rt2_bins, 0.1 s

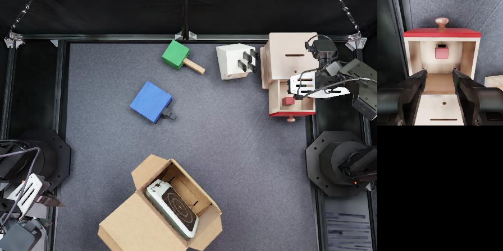R 198 -336 124, 7 0 -100, 0 100 0, 35. L -121 308 230, -28 -37 -88, 82 -57 -2, 41. Camera -3 -1 857, 14 0 -99, 0 -100 0

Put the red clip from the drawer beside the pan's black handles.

0 128 128 122 129 129 129 86 128 128 128 128 128 128 62
